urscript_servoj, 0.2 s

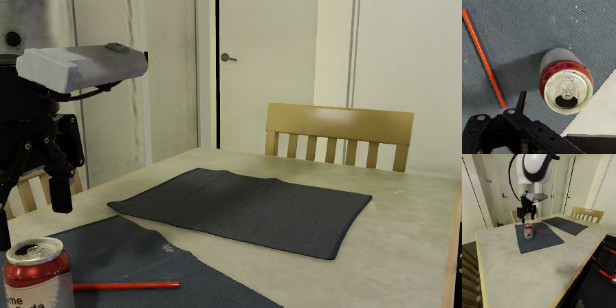R joints 10 31 15 -104 -11 132 18, 592 264 143, -2 -2 -100, -20 98 -1, 88. Camera 229 534 326, 45 -86 -25, -88 -47 0
servoj([0.1826, 0.5339, 0.2639, -1.8075, -0.1912, 2.3050, 0.3151])
rq_move(0)

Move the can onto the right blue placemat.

servoj([0.1903, 0.6031, 0.2461, -1.8296, -0.2165, 2.4149, 0.3304])
